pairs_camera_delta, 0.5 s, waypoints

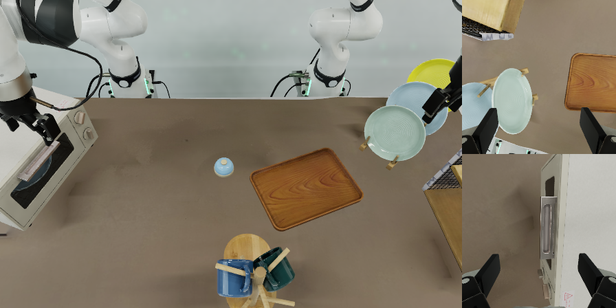R -463 -42 771, -20 55 81, -92 -38 3, 88. L 505 -94 802, -1 58 81, -90 35 -26, 86. Camera 901, 2 -59 -81

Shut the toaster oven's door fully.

R: position x=+6 y=+4 z=+2 rotation rx=+1.0 ry=+1.1 rz=-0.2 grip=-1 | L: position x=+0 y=+0 z=+0
